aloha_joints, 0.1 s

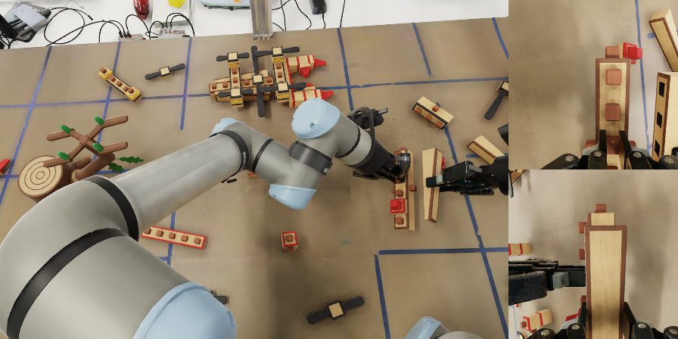R joints 47 -85 127 -105 -52 -44, 434 -368 109, 15 70 -70, -9 -69 -71, 32. L joints -124 -133 -88 -26 52 -31, 466 -302 82, -10 -69 -72, -15 -70 70, 14. Camera 181 -18 786, 41 5 -91, -2 -100 -7
[-2.165, -2.327, -1.533, -0.459, 0.899, -0.534, 0.16, 0.819, -1.489, 2.224, -1.830, -0.902, -0.765, 0.36]

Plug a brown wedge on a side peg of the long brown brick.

[-2.165, -2.327, -1.532, -0.459, 0.899, -0.534, 0.00, 0.842, -1.470, 2.240, -1.875, -0.895, -0.749, 0.00]
